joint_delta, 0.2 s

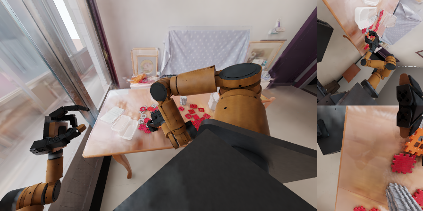R joints -22 96 108 104 50 -114 2, 488 -348 17, -9 -4 -99, -56 83 2, 51, tips -93 -73 150, -112 -134 148, -79 -142 151, -38 -90 41, -19 -109 34. L joints -90 -103 -95 93 21 43 89, 523 40 329, -39 -92 2, 92 -39 10, 69, tips -93 70 152, -117 143 154, -92 160 151, -37 91 42, -18 109 35. Torso joints 477. Base. Head -38 42. Camera 79 -39 686, 59 -46 -66, -61 -79 0

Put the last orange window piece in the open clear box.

R500499501502500499500499i500500499r500500501l500500500 L500500500500500500500499t500500500i500500500m500500500r500500500l500500500 B500500500 E500500
